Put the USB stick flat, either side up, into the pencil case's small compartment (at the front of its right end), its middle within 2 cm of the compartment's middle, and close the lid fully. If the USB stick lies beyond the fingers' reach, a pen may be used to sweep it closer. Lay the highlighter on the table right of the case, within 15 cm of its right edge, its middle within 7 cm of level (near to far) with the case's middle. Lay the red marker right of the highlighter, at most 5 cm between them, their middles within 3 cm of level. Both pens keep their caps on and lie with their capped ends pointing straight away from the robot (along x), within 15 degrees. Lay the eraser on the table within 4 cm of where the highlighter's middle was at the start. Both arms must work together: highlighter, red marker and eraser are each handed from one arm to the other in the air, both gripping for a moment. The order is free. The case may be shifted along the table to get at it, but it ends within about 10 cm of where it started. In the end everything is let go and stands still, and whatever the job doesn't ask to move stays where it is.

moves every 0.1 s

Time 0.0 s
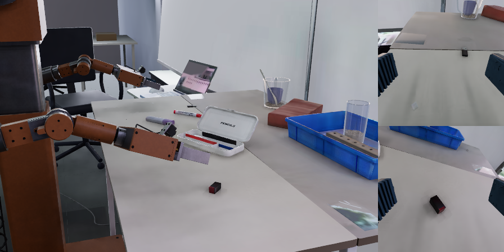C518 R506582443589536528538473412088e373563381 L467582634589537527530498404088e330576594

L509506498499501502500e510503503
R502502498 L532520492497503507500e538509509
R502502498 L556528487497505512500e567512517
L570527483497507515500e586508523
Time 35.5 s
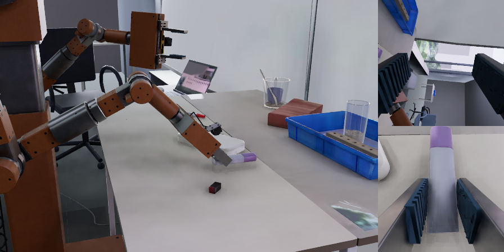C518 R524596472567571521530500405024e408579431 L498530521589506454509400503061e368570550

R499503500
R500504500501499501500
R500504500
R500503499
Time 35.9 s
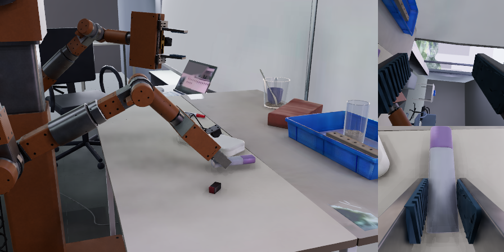C518 R524598472567571523531502405024e408579430 L498530521589506454509400503061e368570550

R500503500
R500504500
R500504500
R500504500
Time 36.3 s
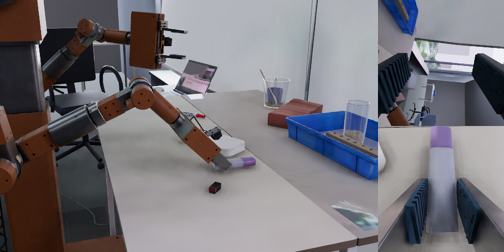C518 R524599472567571522530501405024e408579430 L498530521589506454509400503061e368570550

R500504500
R500503500
R500503500
R500503500
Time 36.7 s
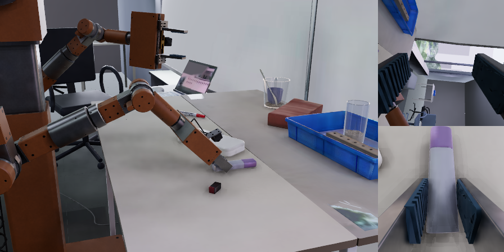C518 R524600472567571523530502405024e407579430 L498530521589506454509400503061e368570550

R499504500
R499505500
R500500500
R500500500
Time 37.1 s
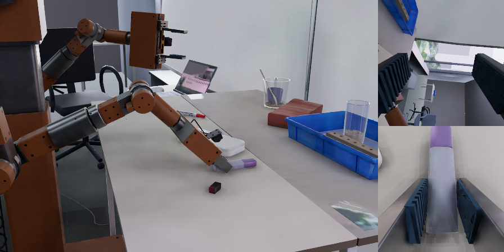C518 R525600472567570523531502405024e407579430 L498530521589506454509400503061e368570550

R500501500
R500499500
R499499500
hold
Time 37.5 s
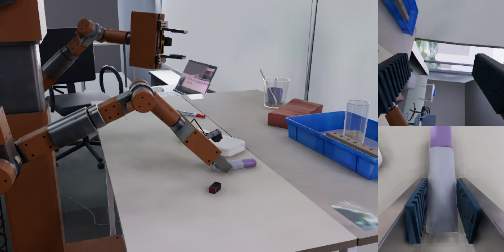C518 R524600472567571523531502405024e407579430 L498530521589506454509400503061e368570550

hold
hold
R500498500
R500497500
R501498500500500499519
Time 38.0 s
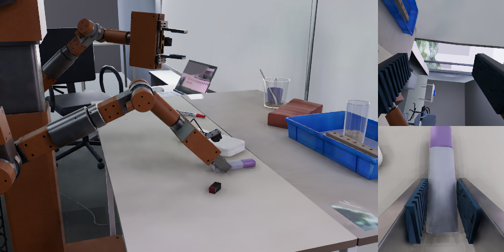C518 R524600472567571523531502405028e407579430 L498530521589506454509400503061e368570550

R500500500500500499519
R499500500500500500511
hold
hold
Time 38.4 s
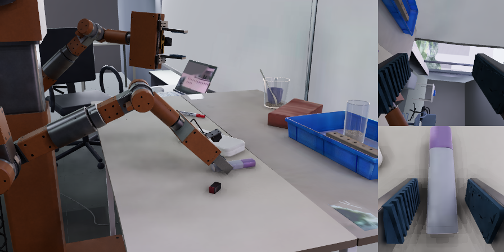C518 R524600472567571523531501405042e407579429 L498530521589506454509400503061e368570550

hold
R500490498
R500481497500499500500
R500483495500491500500
R499489492500485499500
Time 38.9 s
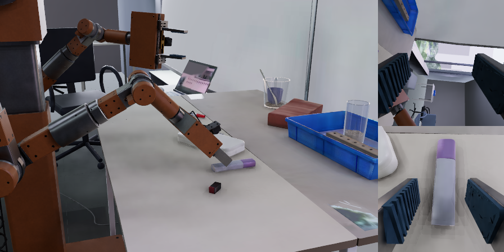C518 R523595472564571529540502408042e411579425 L498530521589506454509400503061e368570550

R499493489500484499500
R498494488499484500500
R499494487499484499500
R500494488500484499500
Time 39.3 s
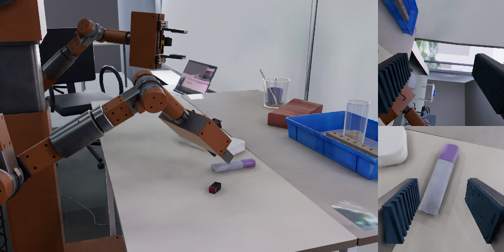C518 R522591468555570545562502421042e418578409 L498530521589506454509400503061e368570550

R499494488499484500500
R499493487499484499500
R499493488499484499500
R499494488499484500500
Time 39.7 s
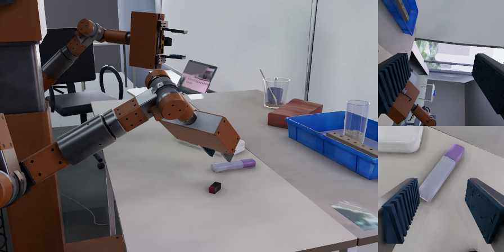C518 R521589464542570557580501440042e425575396 L498530521589506454509400503061e368570550

R500495490500487499500
R500495493500490499500
R499498496499495500500
R501499498
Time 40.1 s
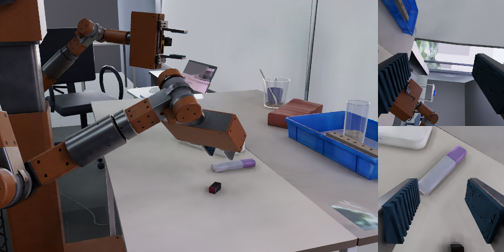C518 R521587461536570562586500449042e429573391 L498530521589506454509400503061e368570550

hold
hold
R499504491e495502502
R496512470e483505508
R491520456e475507512
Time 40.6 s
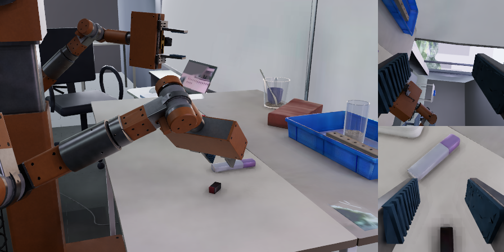C518 R520590452536570561587499450042e426574392 L498530521589506454509400503061e368570550

R491518464e479505509
R495508484e491502504
R498502497
hold
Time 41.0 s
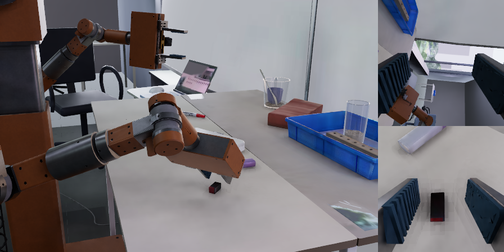C518 R518594445536570561586500449042e421575395 L498530521589506454509400503061e368570550

hold
hold
R500501501500499500491
R500503501500499501491
R500504501500500501495
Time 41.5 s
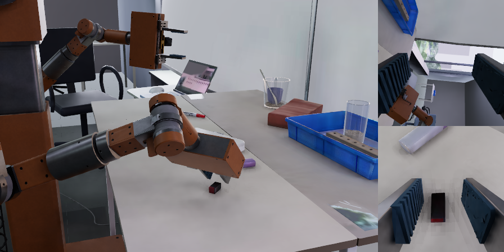C518 R518595445536570561586500450035e421575395 L498530521589506454509400503061e368570550

R500503502
R500503502
R500504501
R500504501
